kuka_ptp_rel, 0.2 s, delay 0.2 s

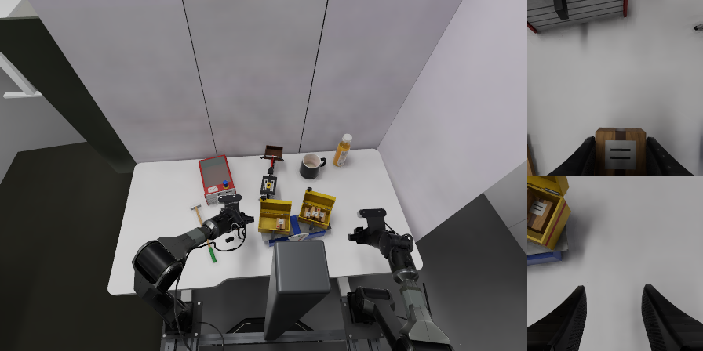R joints -8 52 -30 5 43 -14, 212 -324 177, 52 2 -86, 3 -100 -1, 40. L joints -43 96 -56 27 41 -63, 300 124 115, 38 3 -92, 5 -100 -1, 34. Camera -127 34 1072, 55 -3 -84, -5 -100 0

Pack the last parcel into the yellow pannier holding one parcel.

R: GRIP(39.5)
L: PTP_REL {A1 -2.82, A2 2.32, A3 -5.77, A4 -1.09, A5 3.21, A6 1.38}
L: GRIP(30.0)
